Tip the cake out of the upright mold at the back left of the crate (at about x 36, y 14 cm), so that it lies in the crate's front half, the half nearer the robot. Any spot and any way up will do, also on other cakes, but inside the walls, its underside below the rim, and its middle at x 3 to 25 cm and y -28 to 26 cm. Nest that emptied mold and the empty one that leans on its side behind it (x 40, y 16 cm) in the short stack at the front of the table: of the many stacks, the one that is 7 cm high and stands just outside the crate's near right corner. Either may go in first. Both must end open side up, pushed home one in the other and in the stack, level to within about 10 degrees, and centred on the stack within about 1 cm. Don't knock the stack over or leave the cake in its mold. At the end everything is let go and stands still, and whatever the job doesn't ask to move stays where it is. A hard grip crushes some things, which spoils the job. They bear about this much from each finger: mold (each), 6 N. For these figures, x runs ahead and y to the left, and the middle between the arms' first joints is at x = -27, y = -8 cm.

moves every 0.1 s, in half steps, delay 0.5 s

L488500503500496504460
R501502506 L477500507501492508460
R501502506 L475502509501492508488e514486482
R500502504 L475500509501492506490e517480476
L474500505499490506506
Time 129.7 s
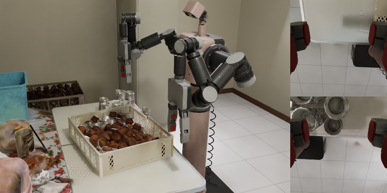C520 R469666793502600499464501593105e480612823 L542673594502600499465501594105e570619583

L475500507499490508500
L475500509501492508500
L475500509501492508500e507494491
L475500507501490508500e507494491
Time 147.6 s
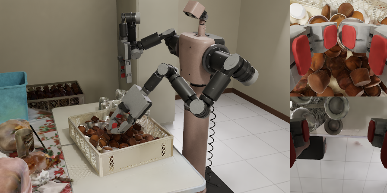C520 R469666793502600499464501593106e480612823 L462685630439579503457464583010e565642604

L507496525498516502500
L507494525498516502500
L507494525498514502500
L507494525498514502500
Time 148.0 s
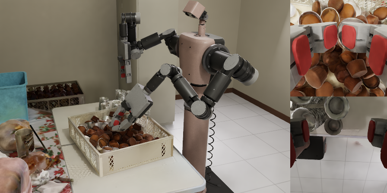C520 R469666793502600499464501593106e480612823 L463684635438578509467464587010e566643602

L507496525498514502500
L507496525498514504500e504508504
L507496525498514502500e504508504
L507496525500514502500
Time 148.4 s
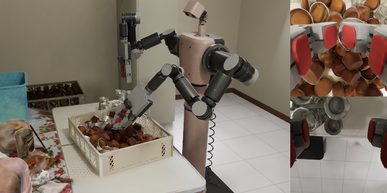C520 R469666793502600499464501593106e480612823 L465683641438577515478465591010e567643601

L507494525498514502500
L507496525498514502500
L507496527498514502500
L507496523498514502500
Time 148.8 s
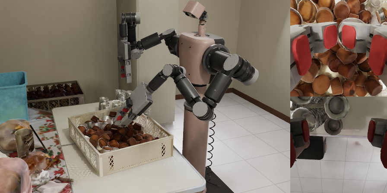C520 R469666793502600499464501593106e480612823 L467682647439576521489466594010e568644601

L507494523498514504500
L507494523498514502500
L507494525498514502500
L507494525498514502500
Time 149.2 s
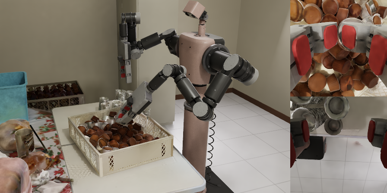C520 R469666793502600499464501593106e480612823 L468681653440575527500467594010e568644600

L507496527498514502500
L505494526500514504500
L507494525500514502500
L507494525498514502500
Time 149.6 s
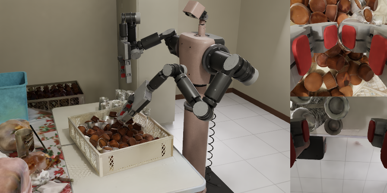C520 R469666793502600499464501593106e480612823 L469680658442575532511468594010e568643600

L505494526498514504500
L507496525498514502500
L507494525498514502500
L507494523498514502500
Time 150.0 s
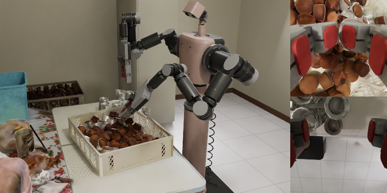C520 R469666793502600499464501593106e480612823 L471679664444574538523469592010e568642599

L507496525498512502500
L507494525498512502500
L507496525498512502500
L507496525498512502500
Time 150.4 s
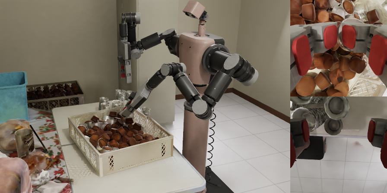C520 R469666793502600499464501593106e480612823 L473678670447573543533471590010e567640599

L507496523500510502500
L506496521500508502500
L509498523498508500500
L509498527498508500500
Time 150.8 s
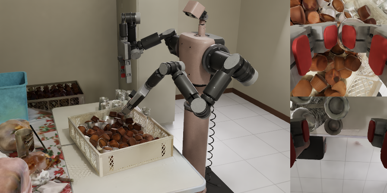C520 R469666793502600499464501593106e480612823 L474677675450573547542473587010e565639600

L507498527500508502500e494506517
L507498527500508502500e496508517
L509498527500508502500
L509498527498510502500
